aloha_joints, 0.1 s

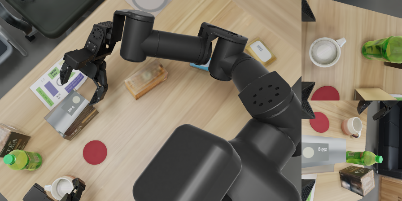R joints -38 -29 38 -99 -4 35 73, 461 19 206, -7 76 -65, 100 10 0, 108. L joints 25 41 10 -140 109 61 78, 284 268 119, 42 4 -91, 9 -100 0, 108. Camera 130 21 1109, 16 -17 -97, -74 -68 0
[0.428, 0.710, 0.174, -2.439, 1.902, 1.064, 1.361, 1.00, -0.664, -0.498, 0.663, -1.733, -0.066, 0.619, 1.283, 1.00]

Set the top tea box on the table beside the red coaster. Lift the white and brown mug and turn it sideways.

[0.412, 0.700, 0.149, -2.409, 1.844, 1.070, 1.319, 1.00, -0.659, -0.477, 0.679, -1.713, -0.053, 0.608, 1.266, 1.00]
